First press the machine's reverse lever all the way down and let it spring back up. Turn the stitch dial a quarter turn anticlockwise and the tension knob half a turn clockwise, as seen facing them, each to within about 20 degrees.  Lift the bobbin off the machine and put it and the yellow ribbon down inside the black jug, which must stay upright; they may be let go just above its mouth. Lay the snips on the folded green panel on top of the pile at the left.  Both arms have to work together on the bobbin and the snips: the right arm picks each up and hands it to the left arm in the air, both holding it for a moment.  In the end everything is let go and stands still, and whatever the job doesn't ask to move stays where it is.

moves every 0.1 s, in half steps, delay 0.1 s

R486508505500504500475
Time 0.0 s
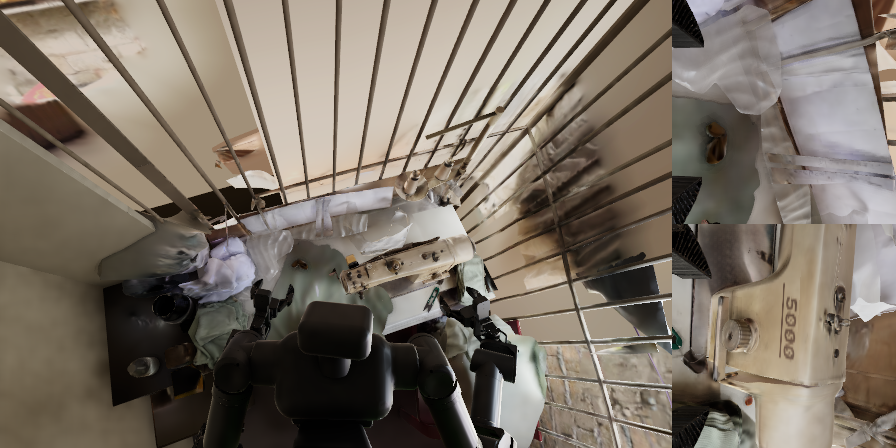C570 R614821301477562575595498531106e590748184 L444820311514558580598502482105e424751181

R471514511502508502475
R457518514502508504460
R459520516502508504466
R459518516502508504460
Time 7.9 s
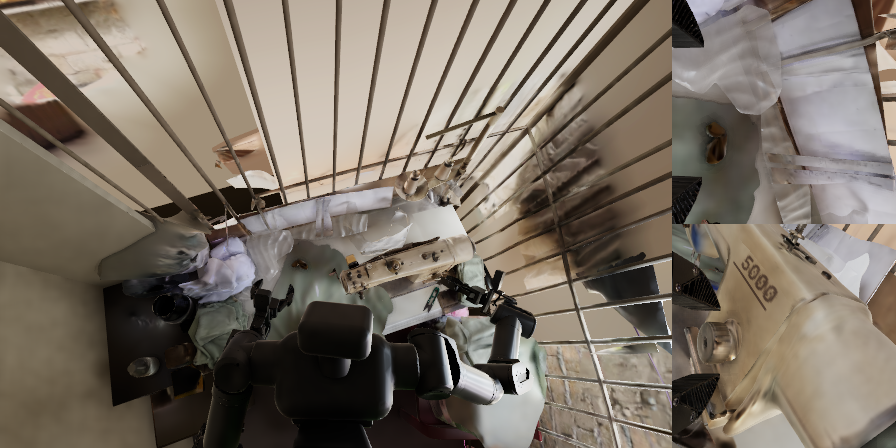C570 R612832315431546555565573520057e613755226 L444820311514558580598502482105e424751181

R481514514500500500495
R492506505500500500495
R498504498500500500495
R498504498500500500495
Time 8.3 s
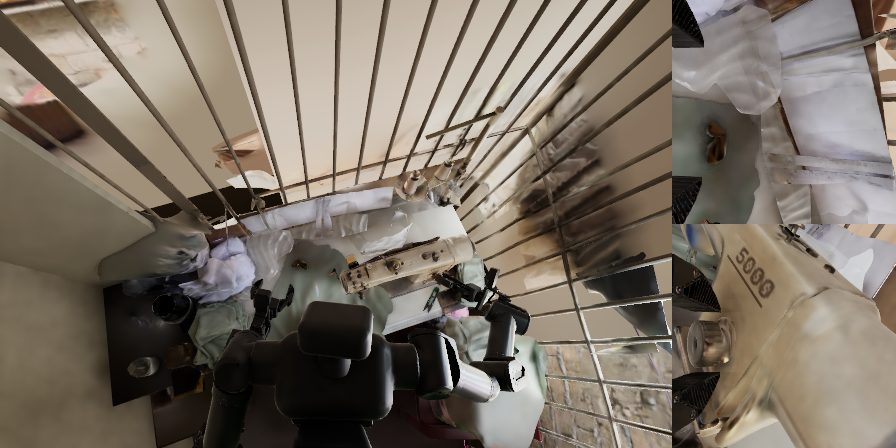C570 R609834318431546555565573521054e612757228 L444820311514558580598502482105e424751181

R498504498498500500495
R498504498498500500495
R498502500500500500495
R500502500500500500495
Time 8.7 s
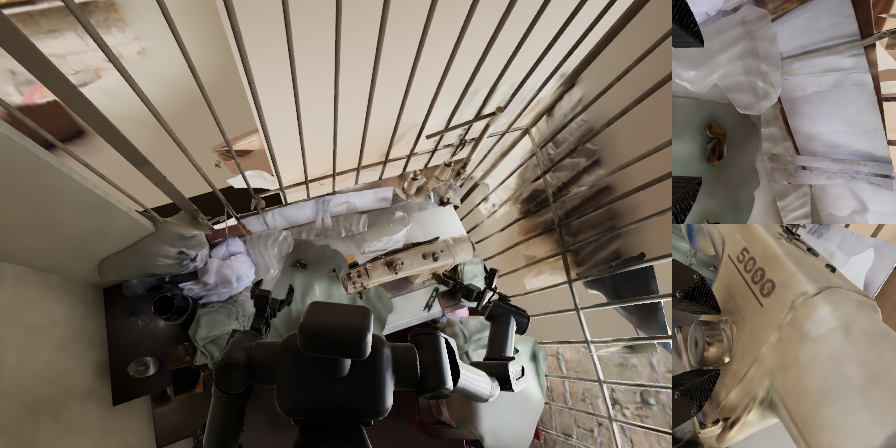C570 R609834317431546555565573521049e612757228 L444820311514558580598502482105e424751181

R500502500500500500495
R500500500500500500495
R500500500500500500495
R500500500500500500495
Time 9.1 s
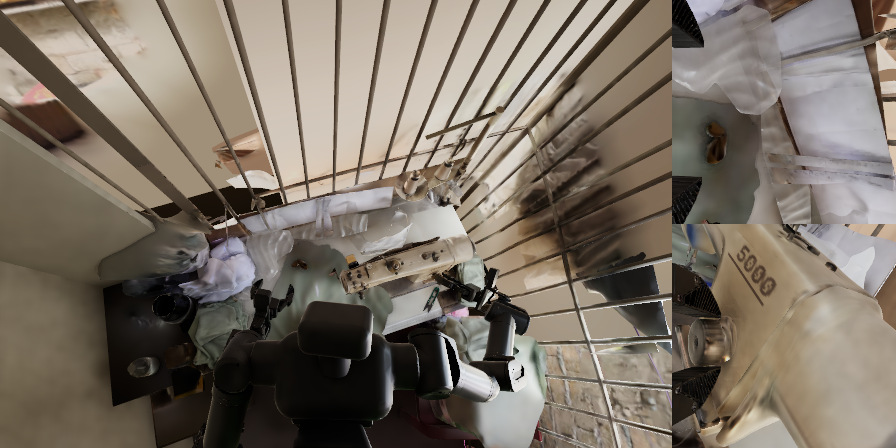C570 R609835318431546555565573520044e611757228 L444820311514558580598502482105e424751181

R500500500500500500495
R500500500500500500495
R498500500503500492508
R498500500506500483500
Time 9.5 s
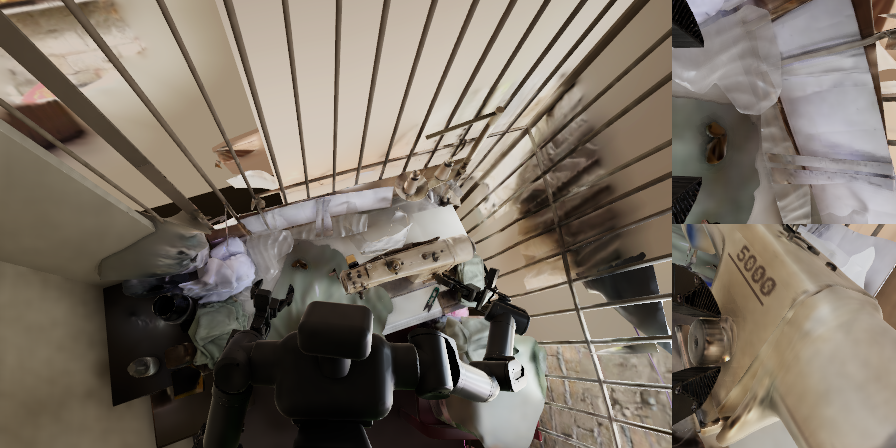C570 R609835318431546555565573520044e611757228 L444820311514558580598502482105e424751181

R498500498509500473500
R498498498511500465500
R498498496512500461500
R500498496514500460500
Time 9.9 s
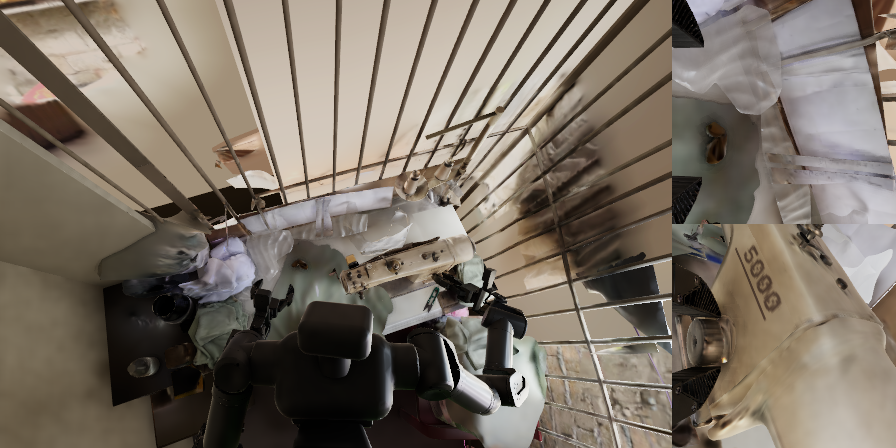C570 R608835318442556559579556525045e610755217 L444820311514558580598502482105e424751181

R500498496514500460500
R500498496512500461500
R500500496512500461500
R500500498512500463500
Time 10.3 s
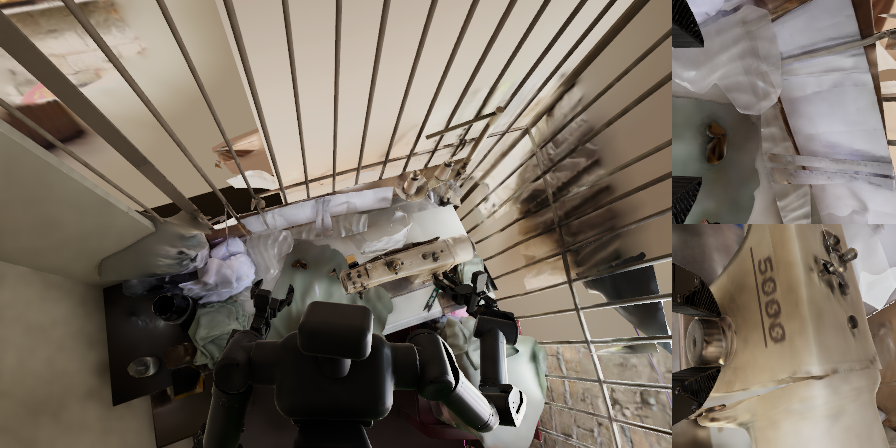C570 R608835317459564565591529529045e606754206 L444820311514558580598502482105e424751181

R500500498512500463500
R500500498512500461500
R500500496514502460500
R500500496514502460500
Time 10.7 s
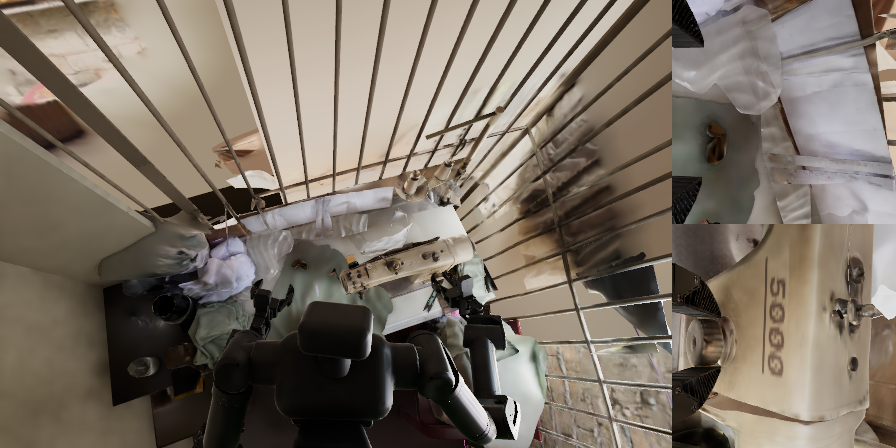C570 R607835317475567570595503531045e602753199 L444820311514558580598502482105e424751181

R500500498512500463500
R502500498512500463500
R502500498512502461500
R502500498512502461500
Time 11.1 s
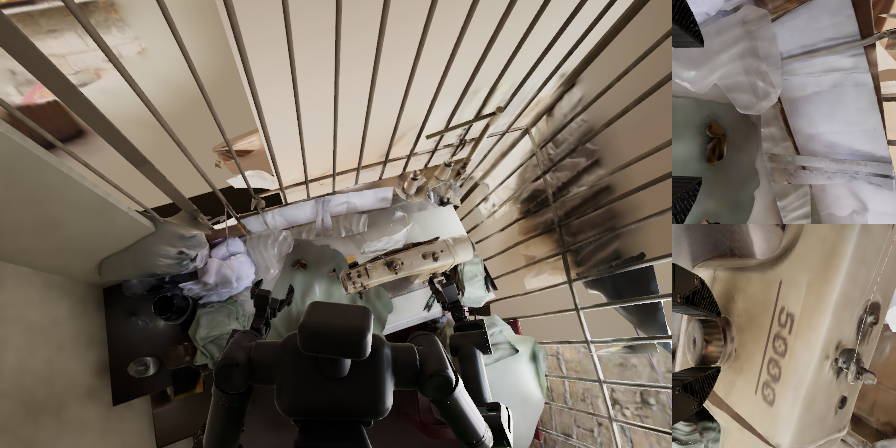C570 R607835317493564576592474530045e598752194 L444820311514558580598502482105e424751181

R502500498512500463500
R502500498512500463500
R502500498512502463500
R504500498512502463500
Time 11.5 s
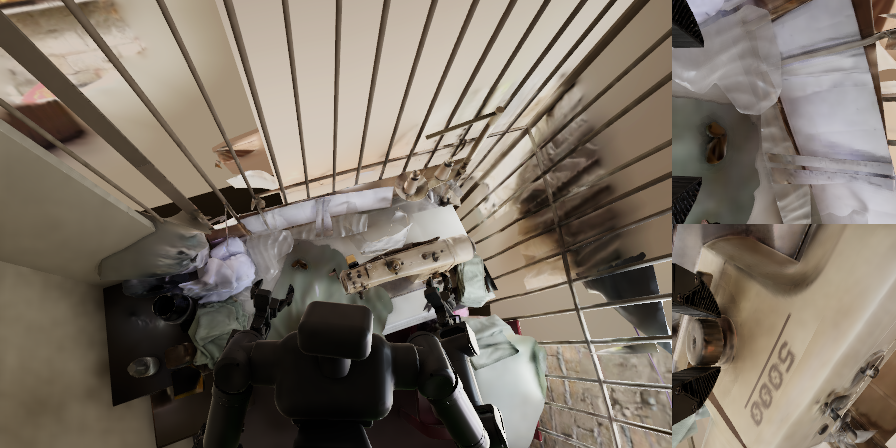C570 R606836317511556582580446527045e594753191 L444820311514558580598502482105e424751181

R504502498511502471500
R504502500508502477500
R506502499503502488514
R506500499500500496509
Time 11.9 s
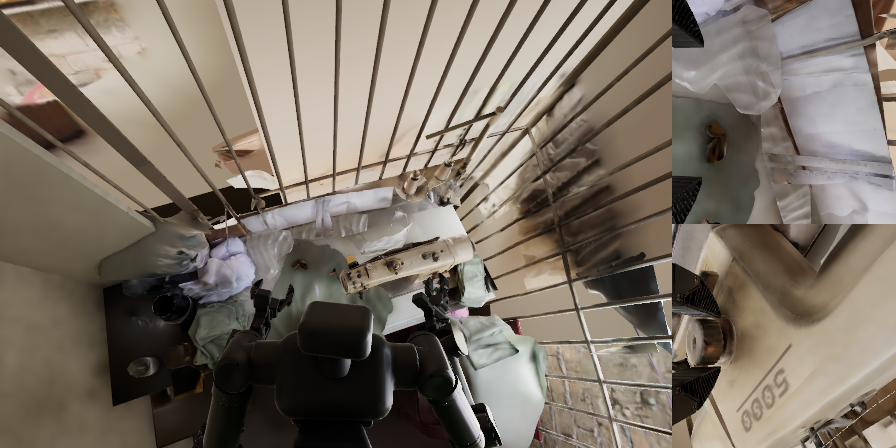C570 R606836317523546586566428521046e591755191 L444820311514558580598502482105e424751181

R504500500500500500506
R504498500
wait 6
R492486477
R483474451502498498500
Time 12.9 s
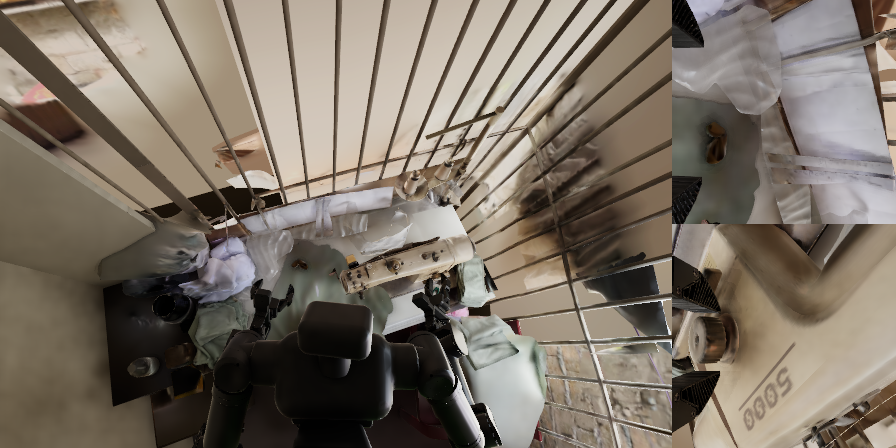C570 R607836317523546586566427521053e591755191 L444820311514558580598502482105e424751181

R448466439511490489500
R419464438518484480500
R391472439520478478500
R382474442523476474500
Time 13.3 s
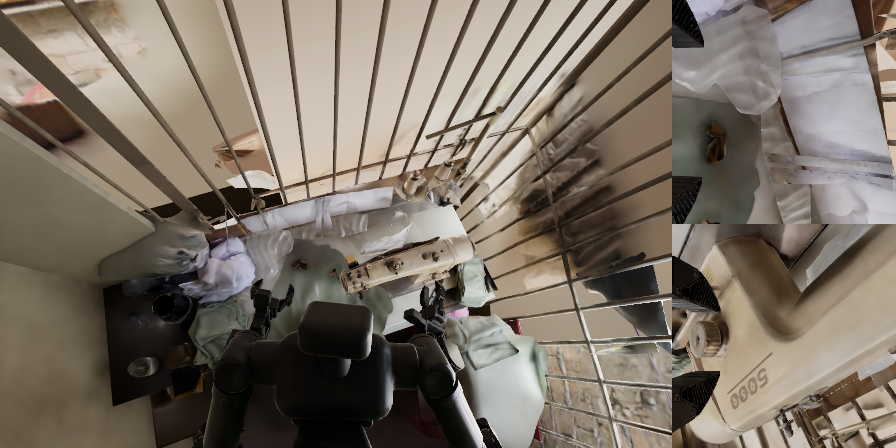C570 R595827306520533592555418517053e589748183 L444820311514558580598502482105e424751181

R376490446521476474500
R372506451516476476500
R371516461514476477495
R372522471514478475495
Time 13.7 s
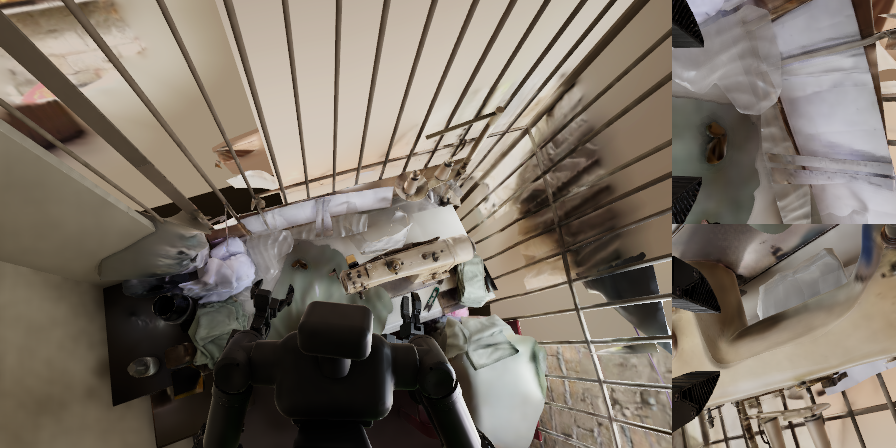C570 R570824296507515599534407512053e583748180 L444820311514558580598502482105e424751181

R373526475514478475493
R371524475514478477495
R377524476512478477495
R379522476512480477500
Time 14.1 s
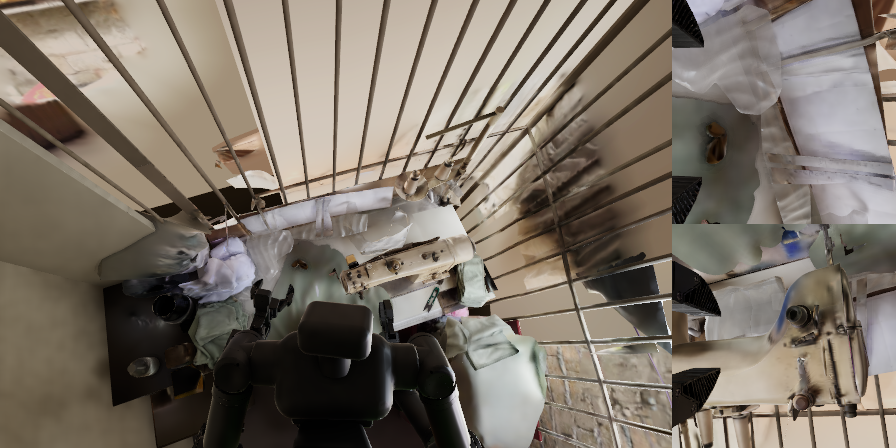C570 R545829289492505600513401506046e575754182 L444820311514558580598502482105e424751181

R410518483510486483500
R433514489507490489500e490526523
R468506497503494494500e508516517
R484500500
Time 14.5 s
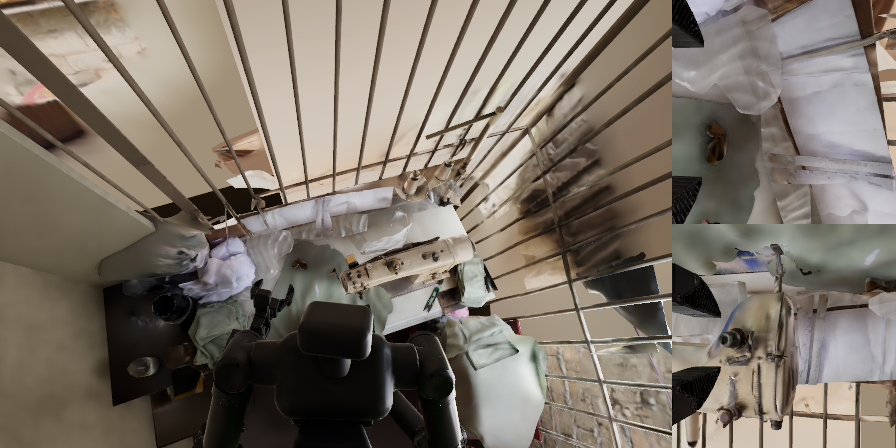C570 R530832286484500599502400500044e570760185 L444820311514558580598502482105e424751181

hold
hold
hold
R496500522
R492502539
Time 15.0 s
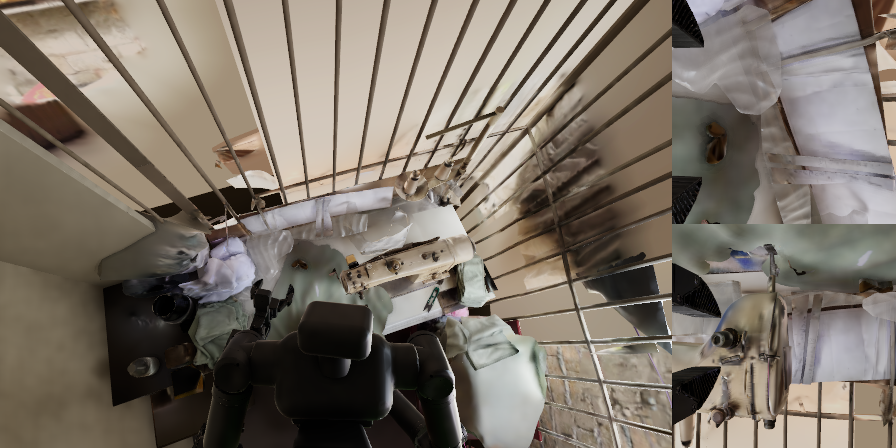C570 R528832286482500598501400500044e571760185 L444820311514558580598502482105e424751181

R491500547
R490498543
R492498525502500500460e510514519
R495498509500500500460e511506511
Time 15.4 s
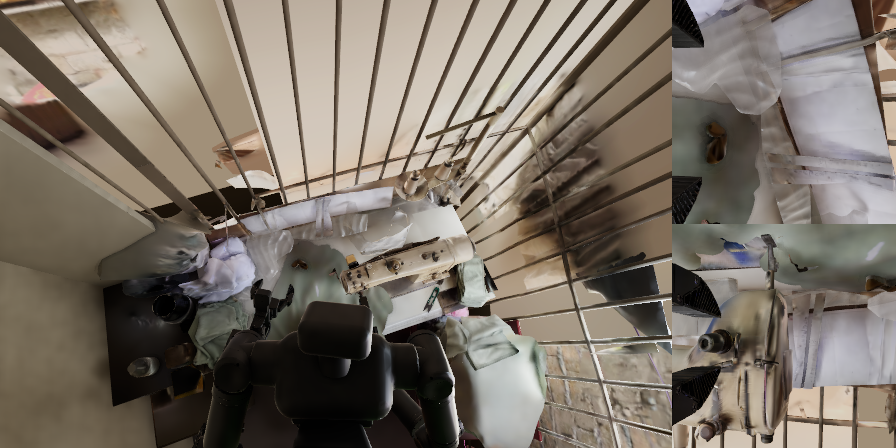C570 R527832294483500599501400500040e570764189 L444820311514558580598502482105e424751181

R494500499500498500466
R498502498500500500482
R498500498500500500482
R498502498500500500481
R498500498497500510490
R498500498494500519490
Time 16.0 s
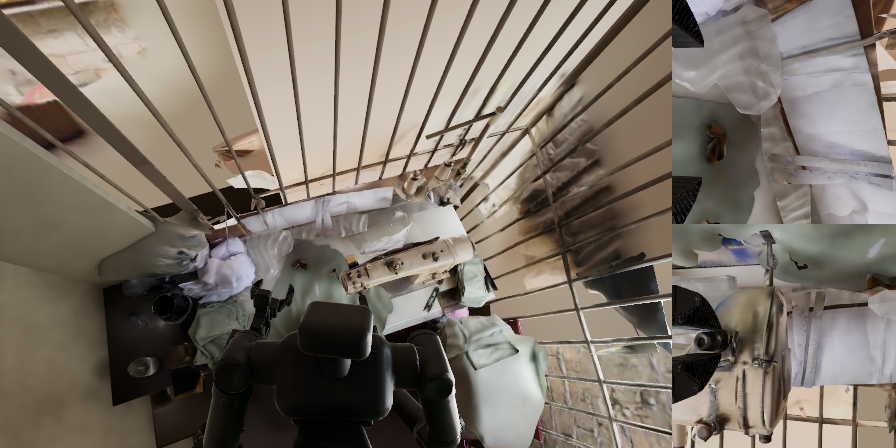C570 R527832295483499599502400500019e572764190 L444820311514558580598502482105e424751181

R498500500489498531490
R498500500486498540490
R498500500483498550490
R498500500480498560490e541492510
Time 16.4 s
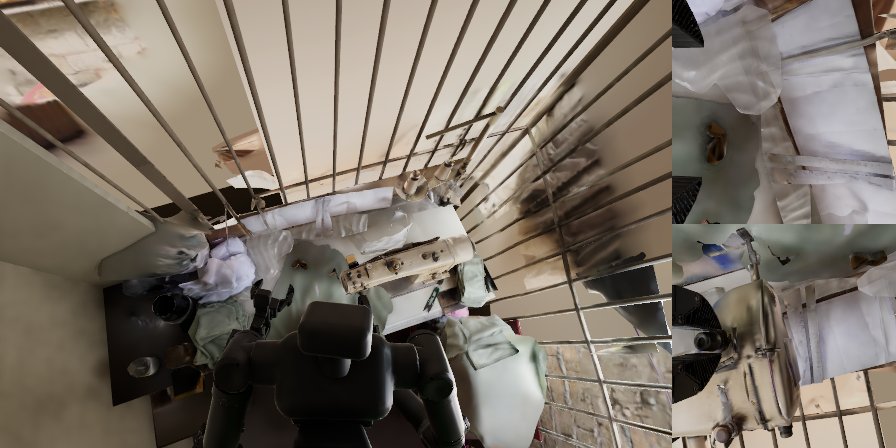C570 R526832295483503598527404508019e575763190 L444820311514558580598502482105e424751181

R498500500478498564490e542494514
R498500500479498566490
R498500500479498568490
R500500500479498566490
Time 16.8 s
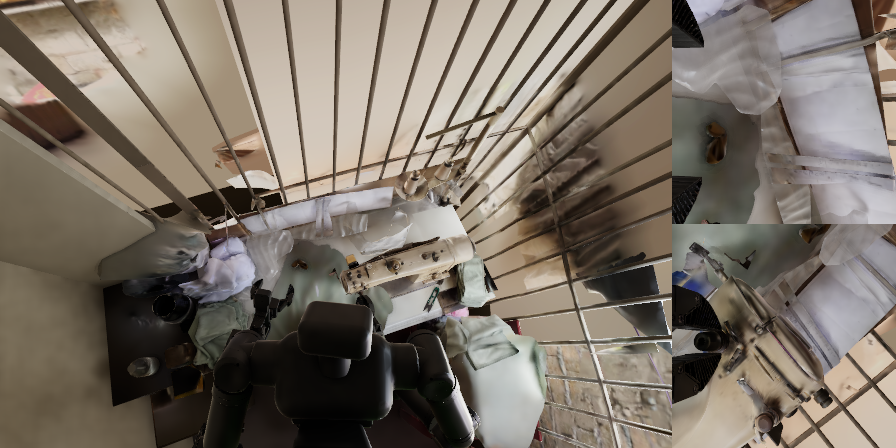C570 R526831295480510597569431521019e582762193 L444820311514558580598502482105e424751181

R500500500479498566490
R500500500479498566490
R500500500479498568490
R500500500479498568490
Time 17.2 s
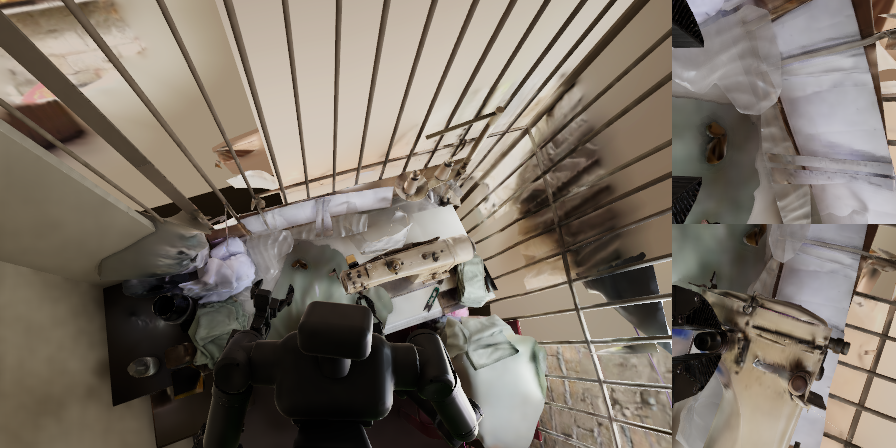C570 R526830295473514595593479530019e586763197 L444820311514558580598502482105e424751181

R500500500479500566490
R500500500479500566490e499508512
R500500500479500566490e501506510
R500500500479500566490
